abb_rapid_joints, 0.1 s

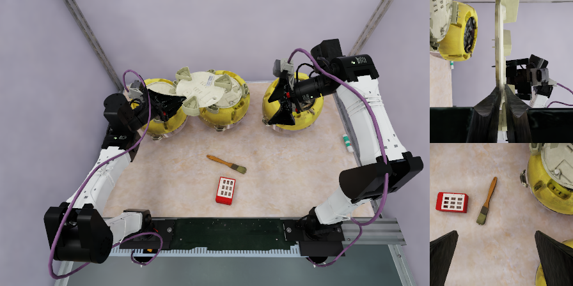R joints 9 96 111 -82 -55 -60, 310 -134 326, 8 85 -51, 99 -13 -5, 87. L joints -4 68 49 19 42 -89, 345 146 345, 71 -71 -1, 1 -1 100, 4. Camera -109 19 852, 50 3 -87, 1 -100 -4
T_ROB_R: MoveAbsJ [9.0,96.5,111.3,-81.7,-55.4,-60.2], vmax, fine, tool0;
T_ROB_R: g_MoveTo 87.2;
T_ROB_L: MoveAbsJ [-3.5,68.0,49.2,18.6,41.9,-89.1], vmax, fine, tool0;
T_ROB_L: g_MoveTo 4.0;

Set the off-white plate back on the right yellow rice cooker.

T_ROB_R: MoveAbsJ [9.0,94.2,110.8,-80.1,-60.0,-60.5], vmax, fine, tool0;
T_ROB_R: g_MoveTo 87.8;
T_ROB_L: MoveAbsJ [-7.3,70.1,47.1,22.1,47.7,-88.2], vmax, fine, tool0;
T_ROB_L: g_MoveTo 0.0;
